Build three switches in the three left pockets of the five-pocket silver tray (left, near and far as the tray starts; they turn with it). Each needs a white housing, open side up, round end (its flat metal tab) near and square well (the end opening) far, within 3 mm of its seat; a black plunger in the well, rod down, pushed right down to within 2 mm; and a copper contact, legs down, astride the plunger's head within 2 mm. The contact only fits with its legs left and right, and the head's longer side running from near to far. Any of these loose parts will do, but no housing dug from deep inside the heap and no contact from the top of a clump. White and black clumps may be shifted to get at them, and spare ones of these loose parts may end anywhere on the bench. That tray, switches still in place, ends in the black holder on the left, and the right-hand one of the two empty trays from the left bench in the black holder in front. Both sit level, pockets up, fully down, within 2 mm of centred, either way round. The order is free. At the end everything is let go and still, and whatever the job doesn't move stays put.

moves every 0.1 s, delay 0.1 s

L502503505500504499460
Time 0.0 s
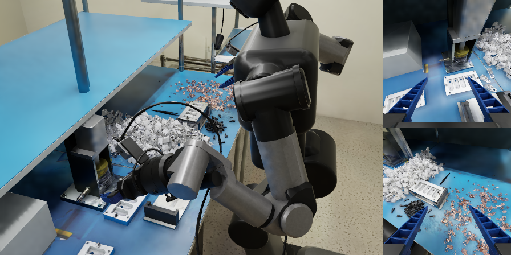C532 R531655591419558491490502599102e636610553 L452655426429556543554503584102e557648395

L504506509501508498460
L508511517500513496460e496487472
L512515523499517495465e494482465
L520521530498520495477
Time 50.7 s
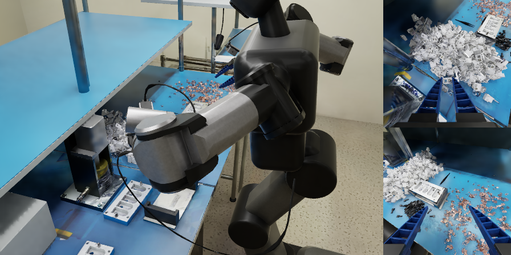C532 R531655591419558491490502599102e636610553 L467662488486571569598499522024e491591380

L511469559505514500500
L519479559503515500500
L525488557501517500500
L531500555499517500500
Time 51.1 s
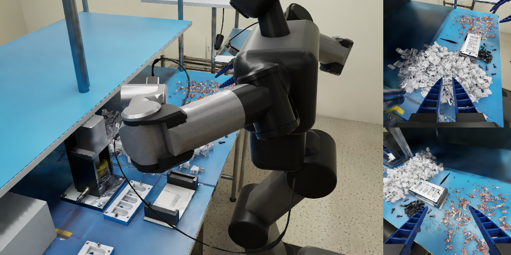C532 R531655591419558491490502599102e636610553 L473652512501568574600498500024e481594397

L532509553497516500500
L535517551495516501500
L534519550495514502500
L531520543495512503500
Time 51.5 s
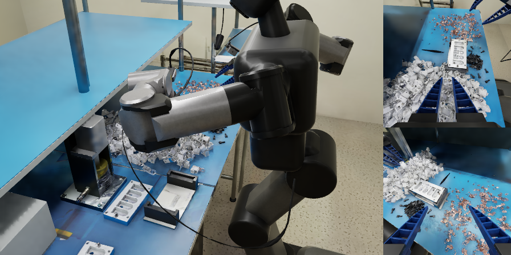C532 R531655591419558491490502599102e636610553 L487656534518571568597498477024e477599421

L527519537495511503500
L521515529496508503500
L517512523497506503500
L508512511499503502500
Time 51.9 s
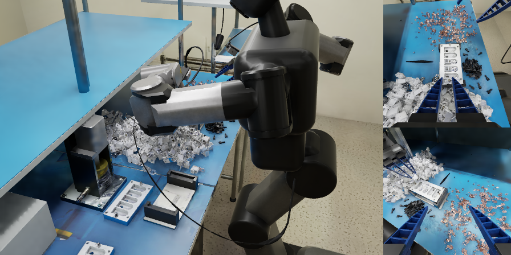C532 R531655591419558491490502599102e636610553 L498664549524576560593500463024e479602440

L502512503
L499511500
L500508500
L500504500
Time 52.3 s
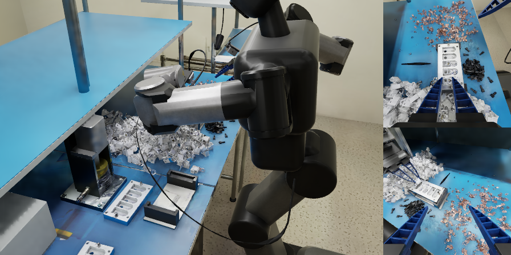C532 R531655591419558491490502599102e636610553 L499667550524576560593500463024e480603443

L499502500
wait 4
L500502500
L500503500
L499504500
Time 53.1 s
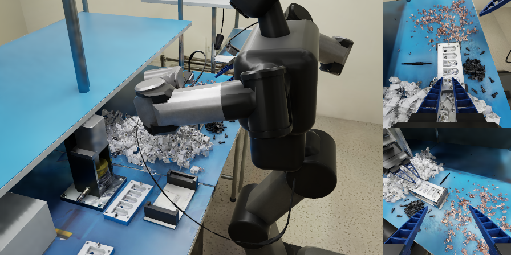C532 R531655591419558491490502599102e636610553 L499668550524576560593500463024e481604444

L499504500
L500503499
L501503500
L500504500
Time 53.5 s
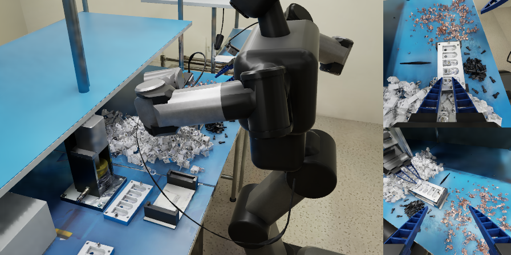C532 R531655591419558491490502599102e636610553 L498669550524576560593500463024e481604444

L500505500
L500503499
L501503499
L501504500
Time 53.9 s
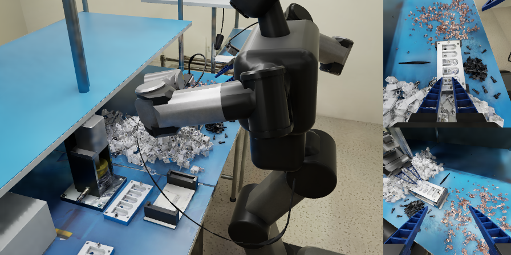C532 R531655591419558491490502599102e636610553 L499671550524576560593500462024e481605444

L501504499
L501503499
hold
hold
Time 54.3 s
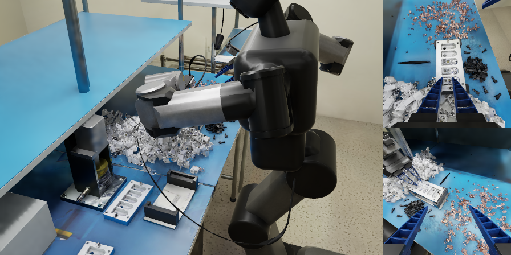C532 R531655591419558491490502599102e636610553 L499672550524576560593500462024e481606444

hold
hold
L500500500499500500514
L500500500499500500512
L499500500500500500507
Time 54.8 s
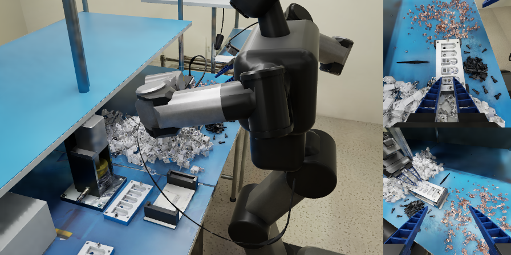C532 R531655591419558491490502599102e636610553 L499672550524577560593500462031e481606444

L499500500
hold
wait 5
R501501498504497500460 L500497500
R502503497508493500460 L500495500
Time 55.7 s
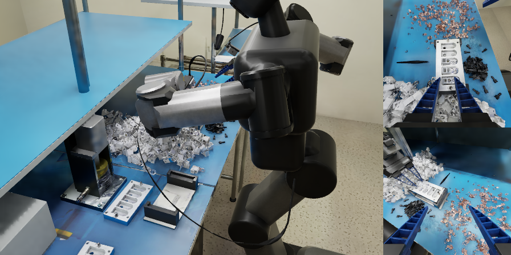C532 R531655591419559491489500599095e636611552 L499672550524577560593500462035e481606444

R503505494512489500460 L500491501
R503507493516486500460 L500489501
R504509490520481500467 L500487501
R505510488523478500482 L501486500
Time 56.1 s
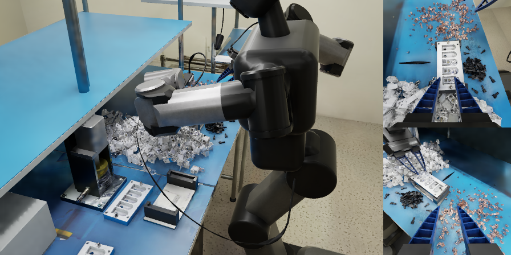C532 R533658589422561489470479593035e636612551 L499669550524577560593500463035e480604443

R505510487523477500495 L499485488501502499500
R504510487523477500500 L497485476501504497500
R505510488523477500500 L494483463501505495500
R505510487522477501500 L495479456502506494500
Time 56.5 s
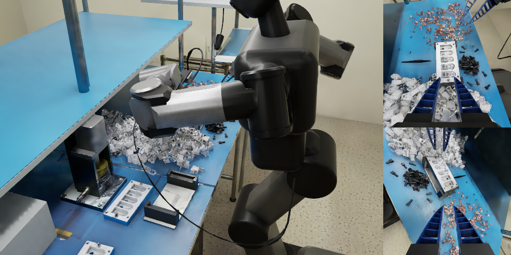C532 R535662584426566485442450564024e636613549 L498663543529575559591498458035e478602436

R506510487522476501500 L493479449503505494500
R507511487522476501500 L493481446503505495500
R507511488522476501500 L492485444503504496540
R507511487521476501500 L493487444503503496540
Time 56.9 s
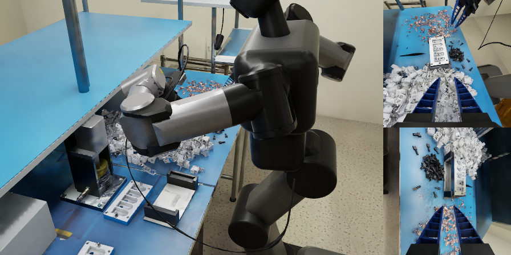C532 R538666580431571483427434519024e636614546 L495655521540570559587493451042e477601415

R506510487521475501500 L493493442502502497540
R506510488521475501500 L493498442502501497534
R507510488521475501500 L494502441501500497521
R507511487520475501500 L494505441501499498508
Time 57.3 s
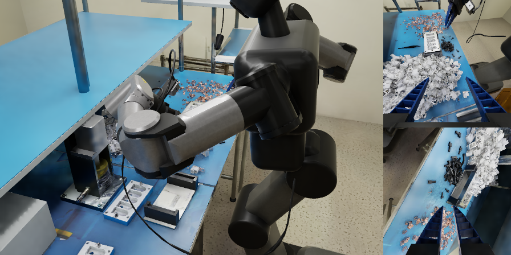C532 R541671575437576482433436462024e637614544 L492652494545566561585491447101e485599391

R507511487520475502500 L494507441501497499500
R507510487520475502500 L495509441500496499500
R507510488520475502500 L495510441500496500500
R506510488520474502500 L495511441501495501500
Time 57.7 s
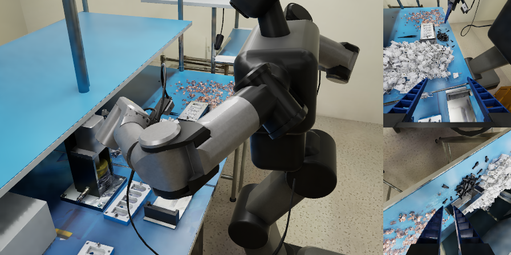C532 R543675570442580483458453422024e638613540 L489655470542564564586492450102e496592374

R507510488520474501500 L496511442500493502500
R507509487520474501500 L496511443499492503500
R506508488518476502500 L497510451499493503500
R506508488516477502500 L498509458499494503500
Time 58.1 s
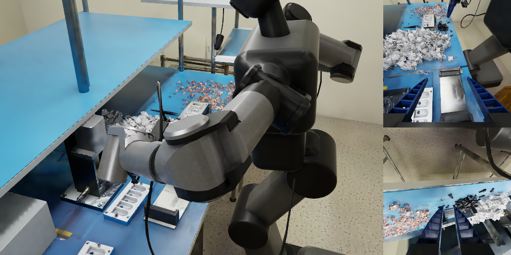C532 R546679566446583486490477403024e639611538 L487659450534565568590497457102e507583364

R505506490514481501500 L499507468499495503500
R504505492511485500500 L499506475499496502500
R502503494508489500500 L500503487
R502502496506492501500 L500502496
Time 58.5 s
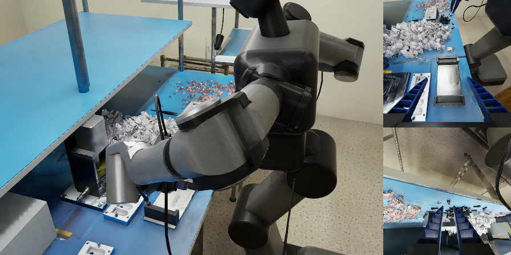C532 R548681563448585488516496401024e641609536 L487661438527567569593501463102e512575362

R501501497503496501500 L501500500
R501501498e502495503
Re501496504
hold
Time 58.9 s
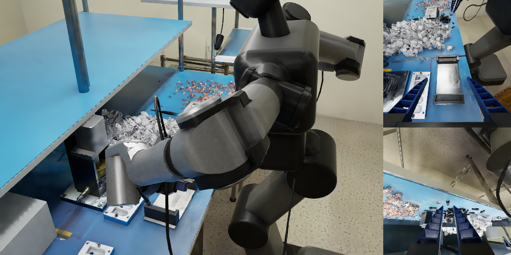C532 R548682562448585489521501402024e641608536 L486661437527567569593501463102e513574362

hold
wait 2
R500502500500500499495
R501504501500500500495
R500506502
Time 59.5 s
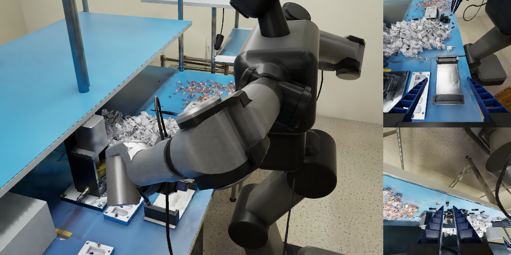C532 R548682562448585489521500402021e641607536 L487661437527567569593500463102e513574362

R501509503e500497507
R500508502e500496509
R502508500
R501506500
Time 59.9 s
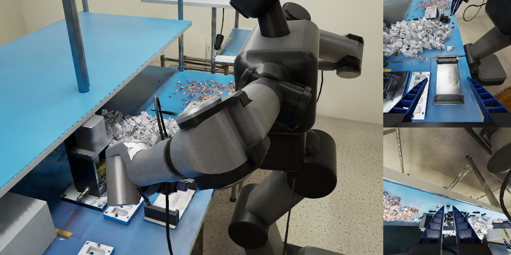C532 R548685563448585489521500402020e641606538 L487661437527567569593500463102e513574362

R500504501
R500503501e500495508
R500502501e501493510
R502502500
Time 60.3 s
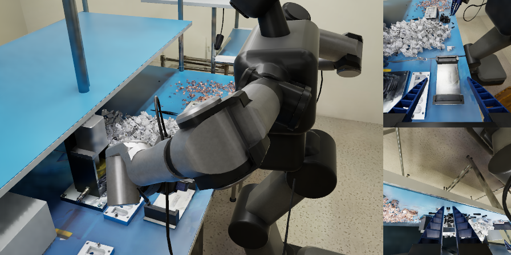C532 R548686563447584489521501402020e641606539 L487661437527567569593500463102e513574362

hold
R501501501499500499494
R500501501500500499494
R500500502500500500490
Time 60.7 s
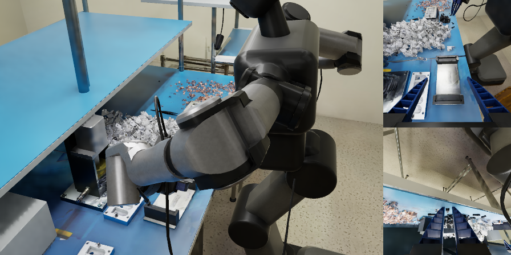C532 R548687563448585489521500402015e642605541 L487661437527567569593500463102e513574362

R500500501500500500492
R500501502500500500494
R500501502501500500495
R500501502501500500495
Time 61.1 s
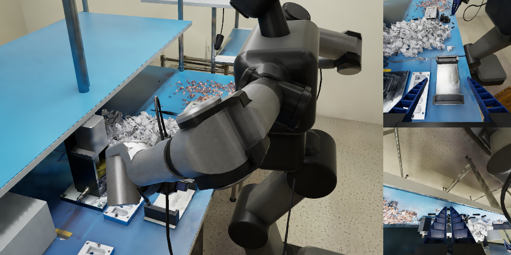C532 R548687562448585488522499402007e642605541 L487661437527567569593500463102e513574362

R500501502500500500495
R500500502500500500504
R501501502
R500501501
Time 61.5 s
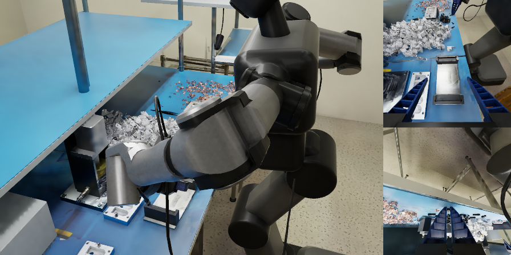C532 R548687563448585488522499402007e642605541 L487661437527567569593500463102e513574362

R500500501
R501500502
R501501502
R500501501
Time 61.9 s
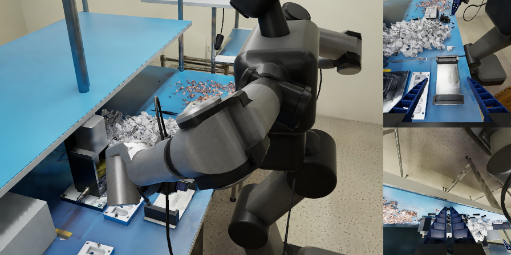C532 R548687563448585488522500402007e642605541 L487661437527567569593500463102e513574362

R501498501
R502496502
R503493502
R503492502
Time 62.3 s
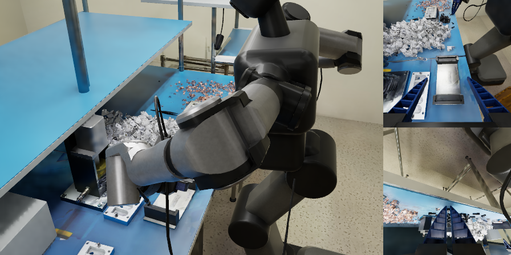C532 R549685563448585488522499402007e642603541 L487661437527567569593500463102e513574362

R503490501e504483505
R504488502e504480506
R499490502494504498500
R491492503487508496500
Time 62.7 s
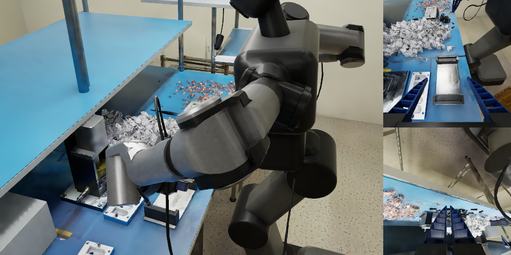C532 R550681563448585487520497402007e642599544 L487661437527567569593500463102e513574362

R483491505482511493500
R479488507478514491500
R475486507477515489500
R474486507476517487500
